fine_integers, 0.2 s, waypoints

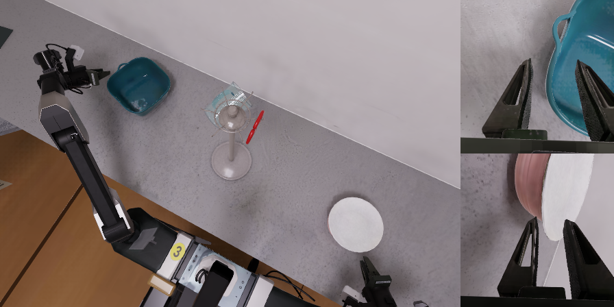R 254 -384 112, 72 43 -54, 47 26 84, 21. L 438 702 119, 80 -13 -59, 6 -96 29, 36. Camera 128 7 990, 27 14 -95, 46 -89 0
25434,-38377,11206,12119,20802,11568,2122,43756,70223,11900,25953,2638,12791,3590

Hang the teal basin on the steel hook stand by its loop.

25433,-38378,11202,12138,20812,11568,2244,44018,70106,11149,25981,2857,12871,3518
